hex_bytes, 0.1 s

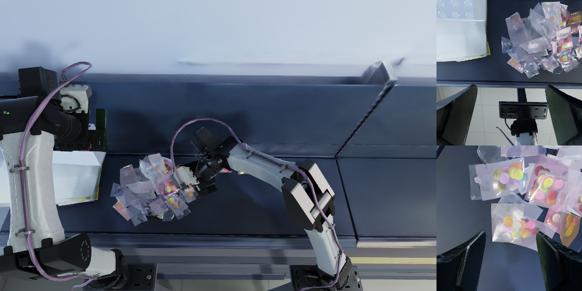R -66 833 355, -61 75 -26, -55 -16 82, 64. L -326 586 360, -2 88 47, 100 2 1, 87. Camera 898, 2 85 53, 100 -2 0

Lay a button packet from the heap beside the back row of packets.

7E17F0826800800800464800800800800800800000
